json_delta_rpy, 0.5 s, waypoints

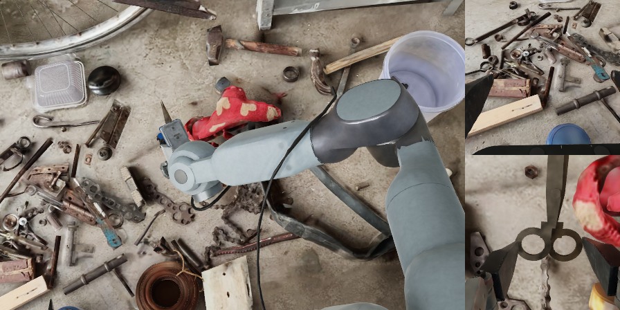R 493 -45 63, 34 2 -94, 6 -100 0, 61. L 311 338 234, 80 -20 -56, -25 -97 -2, 101. Camera 124 -2 1334, 25 -11 -96, -42 -91 0

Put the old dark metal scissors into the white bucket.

{"right": {"position": {"x": -20.3, "y": -116.3, "z": 131.0}, "rotation": {"roll": 3.1, "pitch": -6.0, "yaw": -21.4}, "grip": 0.20}}
